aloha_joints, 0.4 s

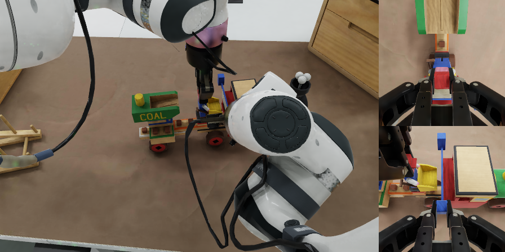R joints -20 -27 61 -149 -6 168 43, 437 -39 166, 64 13 -76, 20 -98 0, 17. L joints -26 12 -14 -102 3 112 -140, 495 31 175, 0 2 -100, 98 20 0, 23. Camera -7 -2 703, 61 9 -79, 9 -100 -4
[-0.451, 0.202, -0.248, -1.778, 0.057, 1.954, -2.440, 0.26, -0.340, -0.471, 1.065, -2.606, -0.096, 2.937, 0.744, 0.19]

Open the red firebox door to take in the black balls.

[-0.448, 0.183, -0.252, -1.809, 0.036, 1.989, -2.435, 0.00, -0.412, -0.452, 1.134, -2.629, -0.118, 2.990, 0.772, 0.00]
